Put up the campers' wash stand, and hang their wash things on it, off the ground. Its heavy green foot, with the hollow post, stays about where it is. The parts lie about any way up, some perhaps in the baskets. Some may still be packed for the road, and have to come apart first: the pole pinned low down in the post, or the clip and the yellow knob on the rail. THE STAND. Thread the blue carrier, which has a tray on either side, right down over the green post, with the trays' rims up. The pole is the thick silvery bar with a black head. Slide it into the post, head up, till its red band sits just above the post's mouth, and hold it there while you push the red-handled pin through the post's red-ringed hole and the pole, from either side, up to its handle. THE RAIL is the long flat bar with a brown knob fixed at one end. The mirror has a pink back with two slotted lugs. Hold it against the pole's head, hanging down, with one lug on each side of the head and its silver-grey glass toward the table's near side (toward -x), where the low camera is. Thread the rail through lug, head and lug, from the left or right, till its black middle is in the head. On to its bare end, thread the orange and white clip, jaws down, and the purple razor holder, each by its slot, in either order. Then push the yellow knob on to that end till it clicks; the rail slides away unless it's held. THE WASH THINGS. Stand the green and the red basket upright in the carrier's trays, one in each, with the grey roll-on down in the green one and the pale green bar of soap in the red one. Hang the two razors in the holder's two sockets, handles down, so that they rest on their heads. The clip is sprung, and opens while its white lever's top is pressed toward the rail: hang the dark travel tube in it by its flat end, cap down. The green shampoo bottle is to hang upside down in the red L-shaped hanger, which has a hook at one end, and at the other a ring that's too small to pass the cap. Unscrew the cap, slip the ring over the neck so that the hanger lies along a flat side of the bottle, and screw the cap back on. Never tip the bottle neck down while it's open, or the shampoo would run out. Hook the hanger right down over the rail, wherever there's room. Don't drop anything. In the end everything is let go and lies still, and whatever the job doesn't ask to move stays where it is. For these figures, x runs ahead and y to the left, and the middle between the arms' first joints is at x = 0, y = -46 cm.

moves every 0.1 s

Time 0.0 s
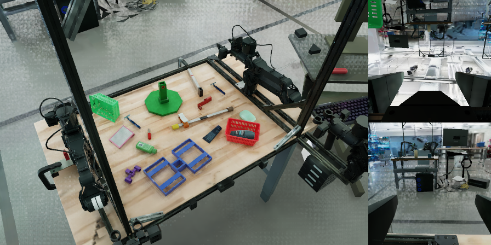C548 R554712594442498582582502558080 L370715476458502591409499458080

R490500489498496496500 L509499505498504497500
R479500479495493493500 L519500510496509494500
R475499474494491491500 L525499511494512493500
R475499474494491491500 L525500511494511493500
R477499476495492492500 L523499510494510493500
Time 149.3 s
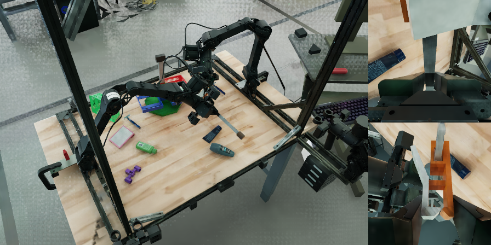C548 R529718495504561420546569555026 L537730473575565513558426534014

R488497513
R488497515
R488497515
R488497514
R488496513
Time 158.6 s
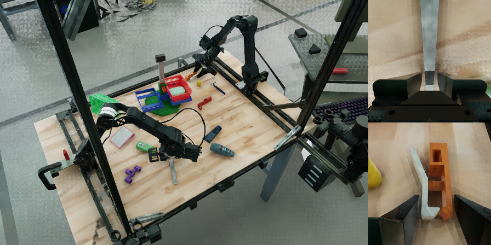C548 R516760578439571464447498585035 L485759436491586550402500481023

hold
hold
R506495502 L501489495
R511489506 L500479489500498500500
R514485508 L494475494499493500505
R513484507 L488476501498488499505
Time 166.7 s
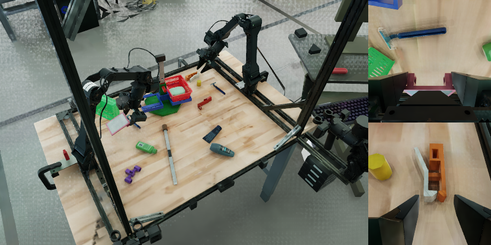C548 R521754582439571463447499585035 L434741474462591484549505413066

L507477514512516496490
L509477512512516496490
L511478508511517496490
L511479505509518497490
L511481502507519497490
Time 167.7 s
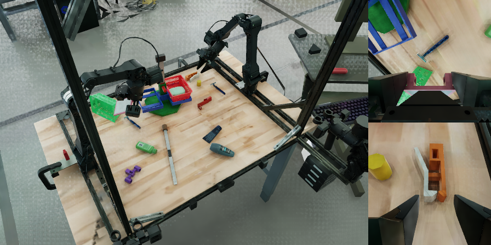C548 R521754582439571463447499585035 L444722477476593527493526404066

L508483494506519500490
L507484493506519501490
L505485492506520501490
L504486492505520501490
L503492495503512501490
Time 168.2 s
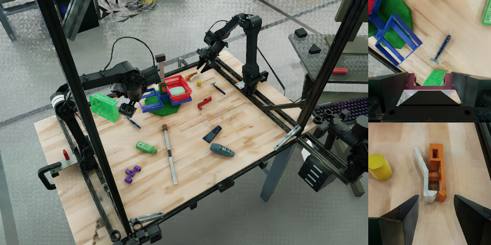C548 R521754582439571463447499585035 L447714474488590542461534414066

L503492495503510501490
L502492495504510502490
L502491495504511502490
L501495497502507501490
L501496497502506501490
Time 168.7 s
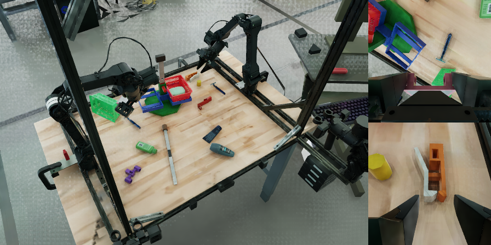C548 R521754582439571463447499585035 L448710472493588548447537424066

L501496497502506501490
L501495497502507501490
L501496497502506501490
L501496497502506501490
L501496497502506501490
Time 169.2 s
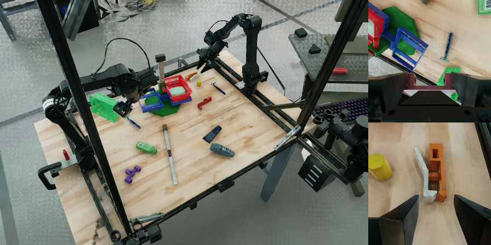C548 R521754582439571463447499585035 L449708470497586551439539430066

L500497498502504501490
hold
hold
hold
hold
L501499496501507502490
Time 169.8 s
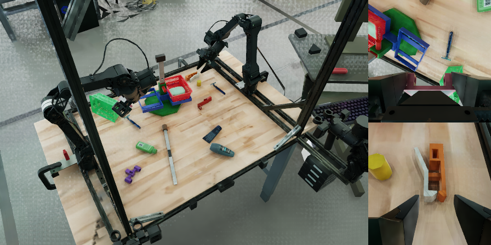C548 R521754582439571463447499585035 L449708469498585552436539434066

L501497492504514505490
R499493487500499498500 L502500491504517508490
R496484475499499497500 L502505492503517510490
R497487479 L501505496502511507490
R497487480499500498500 L500505497502508506490
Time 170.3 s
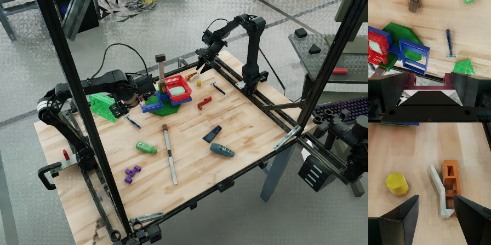C548 R520749574442572462446501584035 L450709466501583556417533454066

R496484475500499497500 L501507496501508507490
R494481468499499496500 L501508495501509509490
R497488480 L501506498501506506490
R497489479500499498500 L501506498501506506490
R496485474500499497500 L500508497500508508490
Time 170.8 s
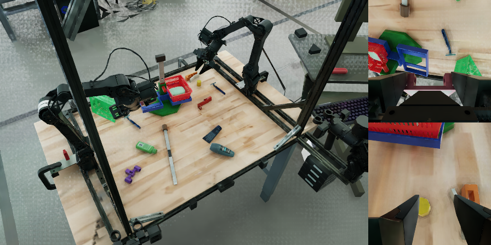C548 R518742562446574461445504583035 L450712464499582557409523465066

R495482467499498496500 L500510495500510509490
R497488480 L500507497501506506490
R496488480499499498500 L501507498501506506490
R495486473499499498500 L500509497501507508490
R494483466499499497500 L500510496501509509490
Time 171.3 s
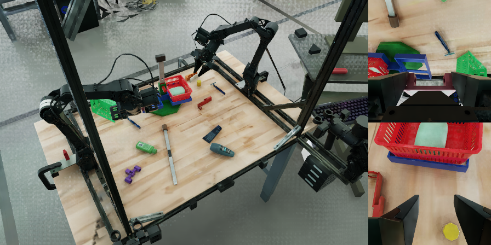C548 R516735550451576458444509582035 L450716462496581558404512476066

R496489479 L501506497500506506490
R496490479500499498500 L501505497500507506490
R496488473499499497500 L502506497501508507490
R494484466499499496500 L502509496501510509490
R496490478 L501506498500506506490
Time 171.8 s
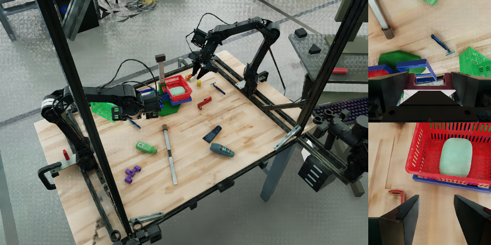C548 R514729535456579456443514581035 L451720460494580560400499491066

R496491478499499498495 L502504497501506505490
R495489473499499497495 L503504497501509507490
R494486465499499496500 L504505496501510508490
R497492478 L502504498501507505490
R496493478499499498500 L504503497501507505490
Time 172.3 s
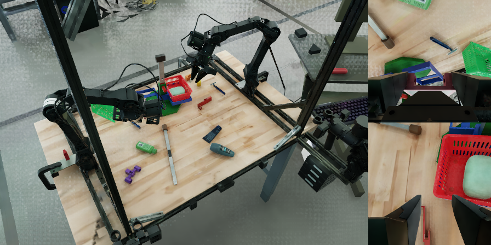C548 R512725522461580455443517580031 L452722459494579562401489504066

R494491472499499497500 L505503497501509506490
R494489464498499496500 L506502496502511508490
R496493477 L504501498501507505490
R496494478499499498500 L506501498501507505490
R495493471499498497500 L507501497501508506490
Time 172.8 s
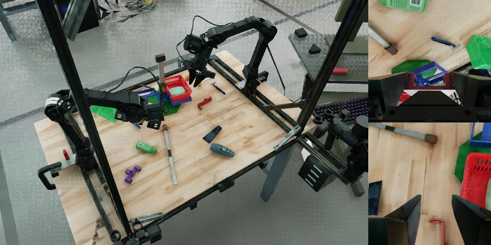C548 R510721508466581452442522578031 L455723457495577564404478518066

R494492463499498496500 L510501495502511507490
R496495477 L506501498501507504490
R496495477499499498500 L506502498501507505490
R494495471499499497500 L508503497502508507490
R494494463499498496500 L511502496502510508490
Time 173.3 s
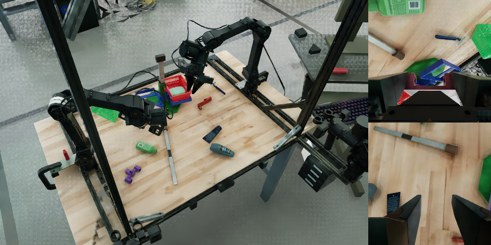C548 R507719493472582450442526577031 L459724455496575566411468531066

R496496477499499497500 L507501497501507505490
R496497477499499497500 L507502498501506505490
R494498471499499496500 L509503497502508507490
R494496462499499496500 L510503496502510508490
R496498476 L507502497501507505490
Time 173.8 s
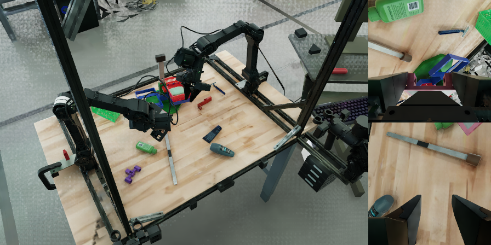C548 R505718478478583449442531576031 L462726454497573568420457543066

R496499477499499498500 L507502497502506505490
R494500470499498497500 L509503496502508507490
R494499463499498496500 L511503495502510508490
R496500476499499497500 L507502496501507506490
R496500477499499498500 L506503496502506506490
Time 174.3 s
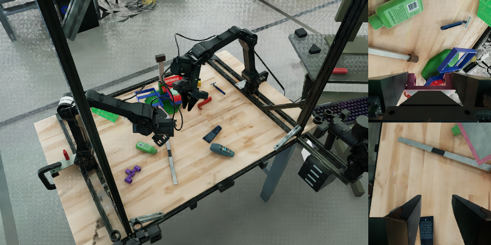C548 R503718465484584447443535574031 L466727452498571570431448551066

R495501470499499497500 L509504495502508507490
R494501463499499496500 L510504495502510508490
R496502476499499497500 L507502496501506505490
R495503477499499497500 L509504495502508507490
R494503470499499497500 L512506493503511510490
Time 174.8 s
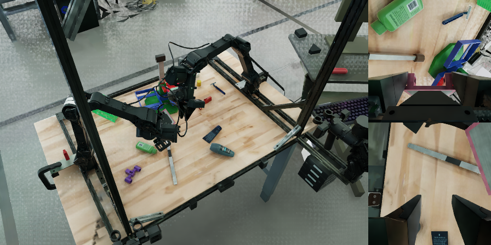C548 R500720451489584446443539573031 L470730449499569573446439558066

R496501476 L509504494503509508490
R499499491 L510504494503509508490
L512505492503512511490
L515507489504515514490
L515506488504514514490
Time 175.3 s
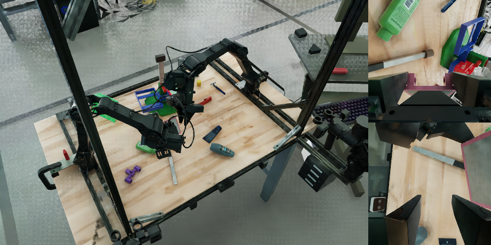C548 R500721447490584446444541573031 L476733445502565576472427563066

L514505488505514513490
L514504488505515513490
L514498487505515511490
L513493487504514508490
L509493490503511505490
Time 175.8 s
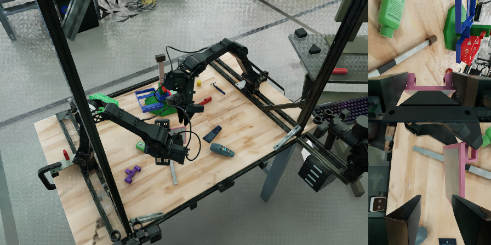C548 R500721447491584446444540572031 L482733439510560579502420560066

L505492494503507502490
L503491496502504501490
L502491497502503500490
L502493498501503500490
L502495497501503500490
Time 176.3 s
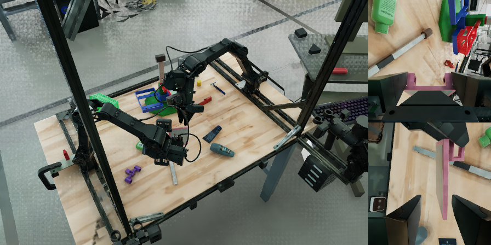C548 R500721447491584446444540572031 L483729437515558580507418557066

L501495498
L501495498501502500490
L502494498501502499490
L501495499501502500490
L501497499
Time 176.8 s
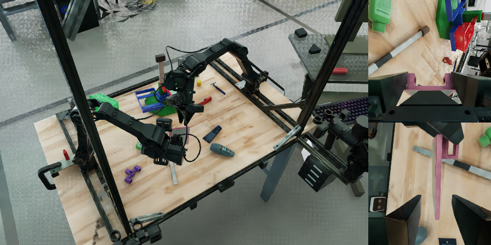C548 R500721447491584446444540572031 L483728436517557580509418556066

L500499500
hold
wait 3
R499505497
R499508493499500500500
R499511493
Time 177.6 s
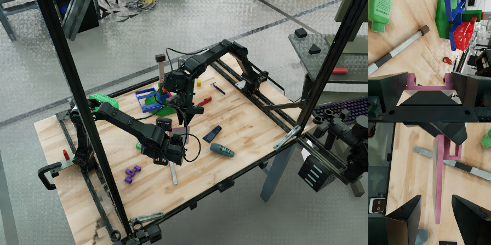C548 R500722445490583445444541572031 L483727436517557581509418556066

R499511494
R500509494
R499507496
R500505497
R499504498
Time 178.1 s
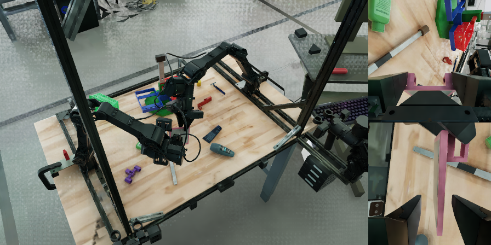C548 R499726443490583445444541572031 L483727436517557581509418556066

R499505497
R500505497
R500505497
R500503498
R500502499500500499469
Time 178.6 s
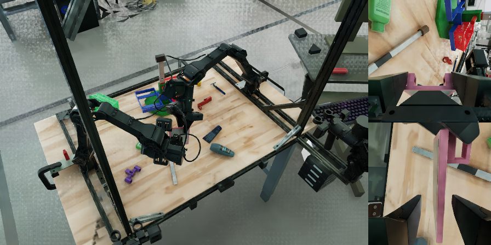C548 R499727442491583445444541572024 L483727436517557581509418556066

R500501500500500499469
R500500499500500500482
R500500499500500500495
R501501500500500500495
R500500499500500500495
hold
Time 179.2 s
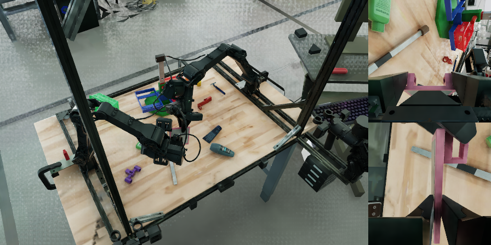C548 R499728442491583446444541572006 L484727436518557581509418556066

hold
hold
hold
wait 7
L500500500500500500515
L500500500500500500515
